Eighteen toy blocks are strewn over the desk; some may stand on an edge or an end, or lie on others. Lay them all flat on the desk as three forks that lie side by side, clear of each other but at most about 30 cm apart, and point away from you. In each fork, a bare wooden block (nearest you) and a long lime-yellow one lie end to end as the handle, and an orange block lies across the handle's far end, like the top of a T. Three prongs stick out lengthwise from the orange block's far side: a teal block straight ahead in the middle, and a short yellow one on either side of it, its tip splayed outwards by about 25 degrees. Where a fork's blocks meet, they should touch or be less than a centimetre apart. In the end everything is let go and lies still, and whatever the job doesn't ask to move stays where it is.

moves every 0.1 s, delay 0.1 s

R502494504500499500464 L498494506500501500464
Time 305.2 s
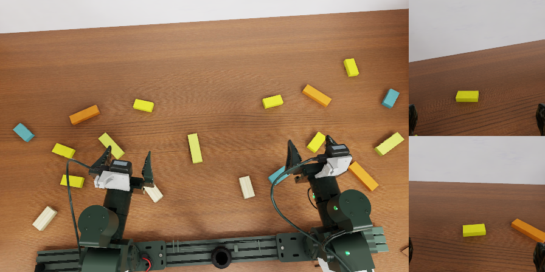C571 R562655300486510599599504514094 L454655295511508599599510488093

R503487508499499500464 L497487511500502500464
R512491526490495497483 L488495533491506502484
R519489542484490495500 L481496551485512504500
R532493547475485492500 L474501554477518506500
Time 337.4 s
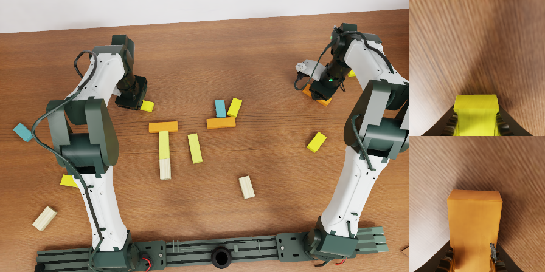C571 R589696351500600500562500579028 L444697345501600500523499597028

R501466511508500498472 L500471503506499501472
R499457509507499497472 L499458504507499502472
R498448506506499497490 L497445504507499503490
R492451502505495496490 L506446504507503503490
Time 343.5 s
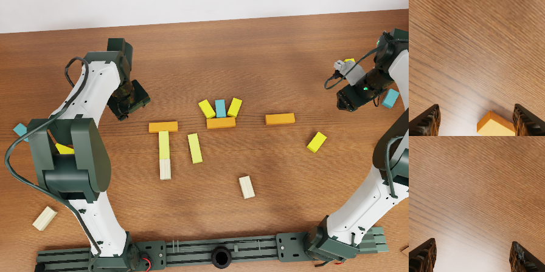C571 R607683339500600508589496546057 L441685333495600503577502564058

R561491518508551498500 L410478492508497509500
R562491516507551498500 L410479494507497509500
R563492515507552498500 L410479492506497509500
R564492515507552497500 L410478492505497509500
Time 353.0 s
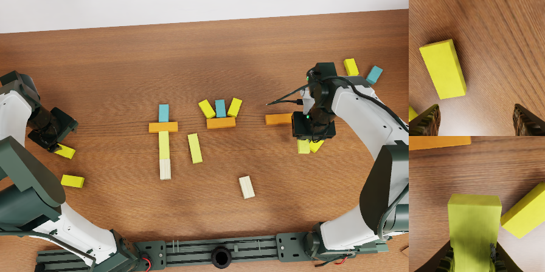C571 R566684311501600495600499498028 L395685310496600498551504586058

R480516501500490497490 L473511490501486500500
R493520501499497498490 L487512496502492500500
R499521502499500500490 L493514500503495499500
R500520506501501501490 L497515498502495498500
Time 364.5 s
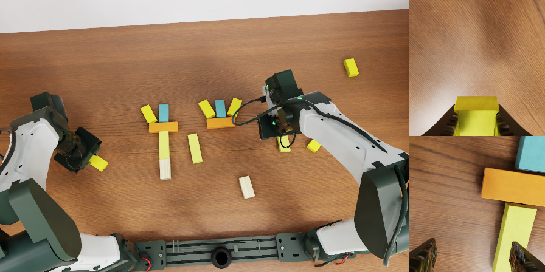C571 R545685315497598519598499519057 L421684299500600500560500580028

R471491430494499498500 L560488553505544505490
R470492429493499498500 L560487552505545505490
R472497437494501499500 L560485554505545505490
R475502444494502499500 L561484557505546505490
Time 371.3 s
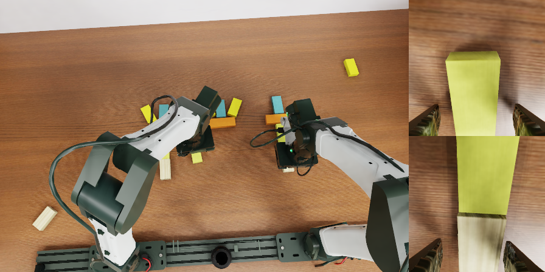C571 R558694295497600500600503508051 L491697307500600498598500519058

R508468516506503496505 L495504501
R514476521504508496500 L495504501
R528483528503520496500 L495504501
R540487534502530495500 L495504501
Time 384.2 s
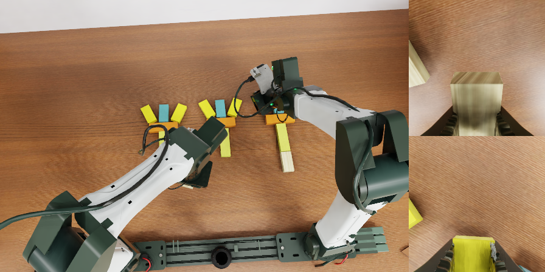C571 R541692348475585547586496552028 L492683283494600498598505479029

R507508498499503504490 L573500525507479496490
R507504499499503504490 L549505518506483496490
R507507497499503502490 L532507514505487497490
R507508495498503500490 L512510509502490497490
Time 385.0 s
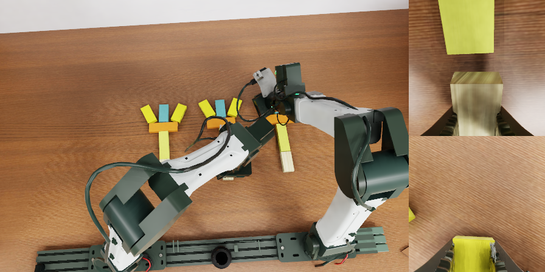C571 R541696348471583548586501551028 L515695290497600498600503501029

R508510493496503498490 L496508512501494498490
R508510493496503498490 L496504509501495499490
R508510493496503498490 L495504507501496500490
R508510493496503498490 L494503505500496500490
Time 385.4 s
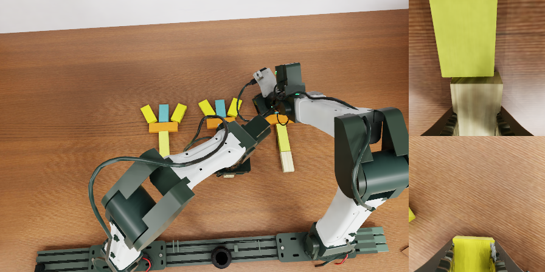C571 R541696348471583548586501551028 L515697292500600499600500504029

R508510493496503498490 L494503505500497501490
R508510493496503498490 L494503505500497501490
R508510493496503498490 L493503505501497501490
R508510493496503498490 L493503505501497501490
R508510493496503498490 L493503505500497501490
R506502498498503498514 L495499506501497500514
R505495502500503498500 L497494507502497499500
R505492504501503498510 L498492508503497499511
R506490506502504498500 L496490508503497500500
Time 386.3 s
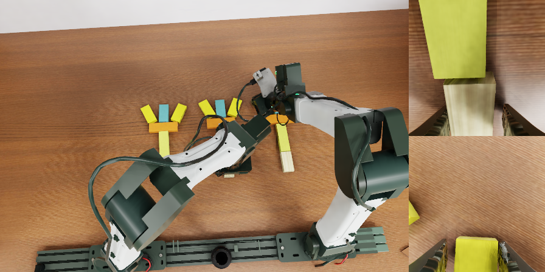C571 R540695348469583547586502552040 L516697292502600498600498504041

R505468513507504498500 L499473511506497498507
R503446519512504500500 L502456514508497495507
R504435513509504499518 L501440513508497495513
R504425509507503499518 L502427514508497495510
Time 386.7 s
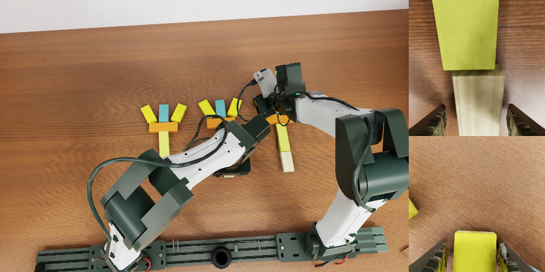C571 R542695346472585545586502551044 L515695291500600496600500504050

R503413515509503499509 L502423516509497495505
R502407521512503499500 L500427516509497496500
R503409520513503499500 L487432515509493497500
R504413515513504500500 L474434513509489497500
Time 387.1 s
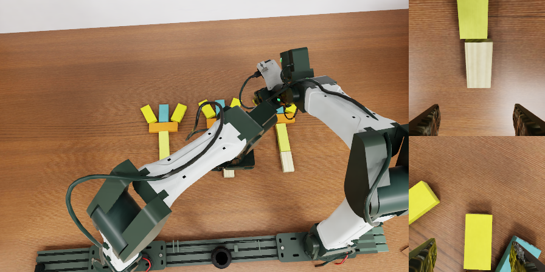C571 R542681344474588541587503550057 L515677291500600496600500504058

R515434497507507498500 L450451510509482497500
R526453481502510496500 L432467508509476497500
R541463466497515493500 L416481504507472499500
R551469456494518491500 L413488502506470500500
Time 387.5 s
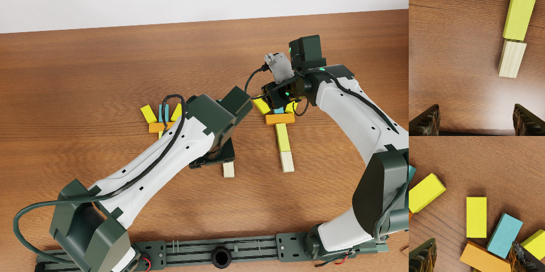C571 R547671339479591537589502546057 L498667291501600498598500522058

R557474448491520491500 L414489502506470501500
R559477447491521491500 L414489501507471501500
R559479446490521491500 L413489500506471502500
R558481445489520491500 L412490497505473503500
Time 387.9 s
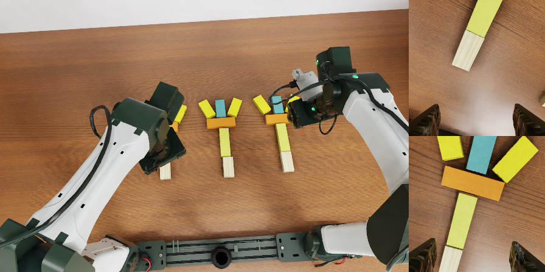C571 R565669319492598519596503528057 L469667291501600498584500554058

R553482451490518492500 L412487500507474503500
R548483455492516493500 L412484504508476504500
R534484471497510494500 L420487502506479504500
R522484483500505494500 L428491499503482504500
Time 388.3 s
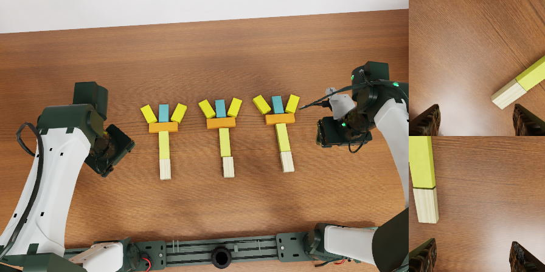C571 R581668302498600501600502507057 L441666291501600501560499580058

R511491495503501496500 L449491502503489504500
R506498501503501498500 L466490504503494505500
R504501501 L484494503503498503500
R503501503503500499500 L491501501502499502500
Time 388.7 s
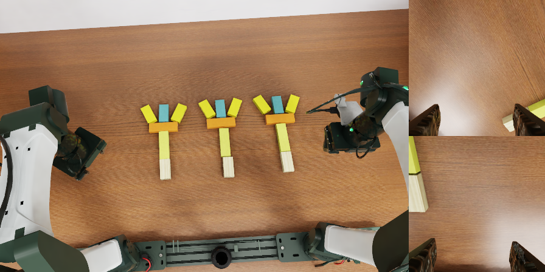C571 R584669298499600497600501503057 L427667290501600499549501587058

R503498502503500499500 L493504500502499501500
R503495503503500498500 L495506498
R503492503504500498500 L495502497
R503492503504500498500 L495498498
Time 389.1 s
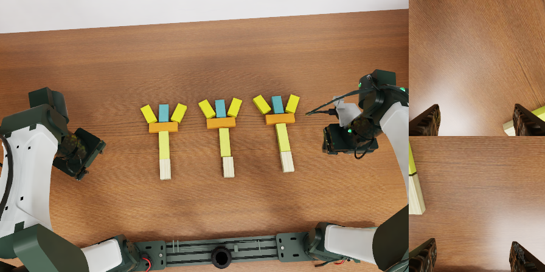C571 R584671298498600496600502503057 L426670290501600499549501587058

R503491504504500498500 L495495499
R503491504505500498500 L495495499
R503491504505500498500 L495495499
R503491504504500498500 L495495499
R502491503504500498500 L495495499
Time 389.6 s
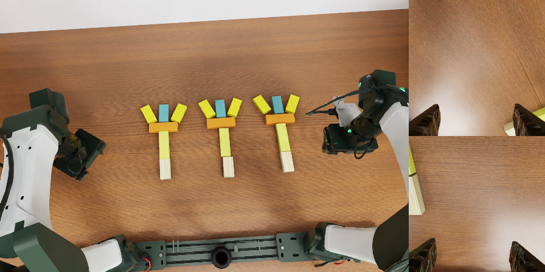C571 R584672298498600496600502503057 L426670290501600498549501587058

R503491503504500498500 L495495499
R503490503504500498500 L496495500
R503491503504500498500 L497495500
R503490503504500498500 L498495500
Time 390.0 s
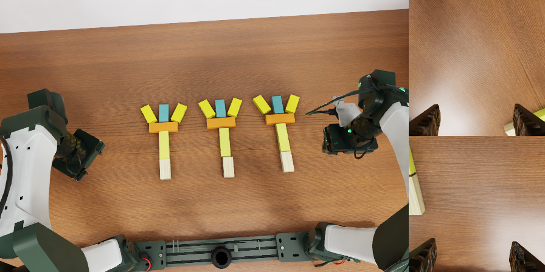C571 R584672298498600496600502503057 L425670290501600498548501588058

R502490503504500498500 L499495500
R502490504504500498500 L499495501
R503490504505500498500 L499495501
R503490504505500498500 L499495501
R502490503504500498500 L499495501
R502491503504500498500 L499495501
R503490503504500498500 L499496501
R503490503504500498500 L499497500
R503491503504500498500
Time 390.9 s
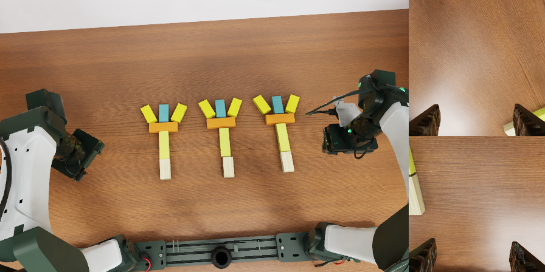C571 R584672298498600496600502503057 L425670290501600500548500588058

R502490504505500498500
R503490503504500498500
R503490503504500498500
R502490504505500498500
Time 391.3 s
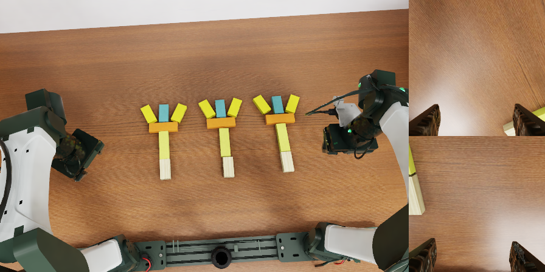C571 R584672298498600496600502503057 L425669290501600500548500588058

R503490504504500498500
R503490503504500498500
R503490504505500498500
R503490504505500498500
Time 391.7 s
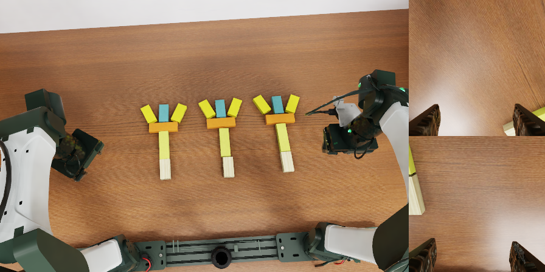C571 R584672298498600496600502503057 L425669290500600500548499588058

R502490503504500498500
R502490503504500498500
R502490504505500498500
R503490504505500498500
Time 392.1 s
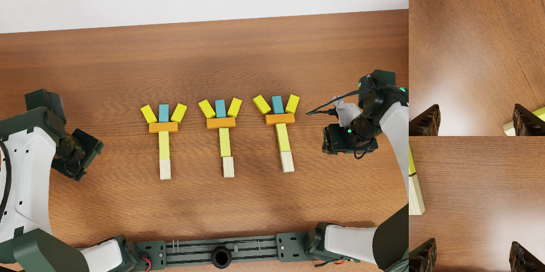C571 R584672298498600496600502503057 L425669290500600500548499588058

R503490503504500498500
R502490503504500498500
R502490503505500498500
done
